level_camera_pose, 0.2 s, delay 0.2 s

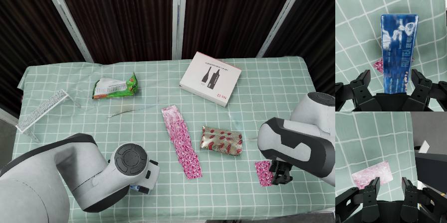R 343 809 117, -5 92 -40, -16 -40 -90, 40. L -151 817 122, -22 97 5, -31 -2 -95, 72. Camera 878, -1 92 39, 100 1 0
R586702279495592460484460410040 L462704280478597505469498405072

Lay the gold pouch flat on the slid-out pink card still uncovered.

R580695290487597480483478404040 L485693293494600503471501404050
